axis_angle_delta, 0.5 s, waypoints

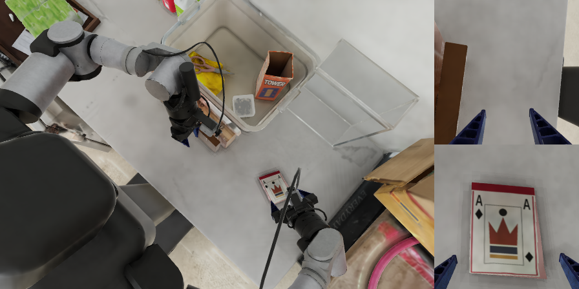R 369 -400 72, 21 52 -83, 93 -37 0, 103. L 284 -21 207, -25 -42 -87, -94 -13 33, 46. Camera 249 -168 1019, 10 9 -99, 68 -74 0

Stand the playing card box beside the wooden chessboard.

right position: 0.0 0.0 0.0
left position: -2.0 -4.2 1.1; rotation: 0.68 0.72 0.15 13.3; gripper: 4.9
